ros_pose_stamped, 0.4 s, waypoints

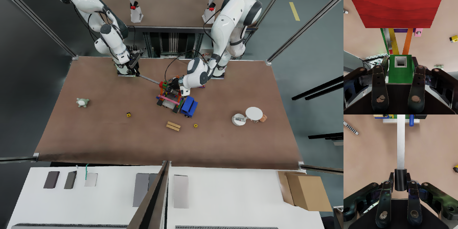R 265 -280 283, 10 24 -97, 91 -41 0, 24. L 387 -15 283, -28 -61 -74, 91 -42 -1, 40. Camera 877 25 1053, -31 0 -95, -2 100 0
right_pose: {position: {x: 0.2648, y: -0.2802, z: 0.2826}, orientation: {x: -0.833, y: -0.538, z: -0.108, w: 0.072}}
right_gripper: {position: 0.0242}
left_pose: {position: {x: 0.3870, y: -0.0150, z: 0.2826}, orientation: {x: 0.785, y: 0.504, z: -0.304, w: 0.192}}
left_gripper: {position: 0.0399}

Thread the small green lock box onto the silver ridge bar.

right_pose: {position: {x: 0.2671, y: -0.2804, z: 0.2817}, orientation: {x: -0.833, y: -0.538, z: -0.106, w: 0.070}}
right_gripper: {position: 0.0000}
left_pose: {position: {x: 0.3867, y: -0.0177, z: 0.2821}, orientation: {x: 0.786, y: 0.503, z: -0.304, w: 0.192}}
left_gripper: {position: 0.0000}
